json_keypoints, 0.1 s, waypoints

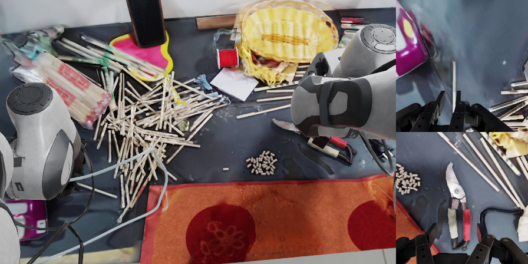R 441 -294 64, 0 0 -100, 79 -61 0, 72. L 380 266 36, -5 3 -100, 91 -41 -5, 23. Camera 30 29 1027, 41 -3 -91, -8 -100 0
{"right": {"points": [440.9, -293.8, 183.7, 405.2, -265.5, 63.6, 477.4, -321.8, 63.8]}, "left": {"points": [385.6, 262.3, 155.9, 399.8, 256.7, 34.9, 360.5, 274.4, 37.2]}}

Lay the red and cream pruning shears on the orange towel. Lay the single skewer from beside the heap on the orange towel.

{"right": {"points": [442.3, -295.5, 160.0, 405.7, -267.5, 40.0, 478.6, -324.3, 40.1]}, "left": {"points": [385.8, 261.4, 140.1, 399.7, 254.8, 19.2, 360.1, 272.6, 21.4]}}
